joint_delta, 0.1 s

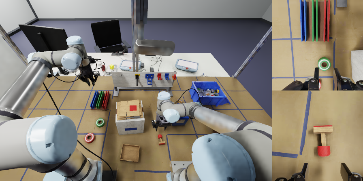R joints 98 -88 128 -116 -90 182, 319 -191 78, -27 -4 -96, -12 99 -1, 59. L joints -82 -93 -87 -91 90 8, 528 309 350, 0 0 -100, 0 -100 0, 26. Camera -70 -12 926, 68 1 -73, 0 -100 0

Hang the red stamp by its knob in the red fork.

R513534544435490501501 L500500500500500500501
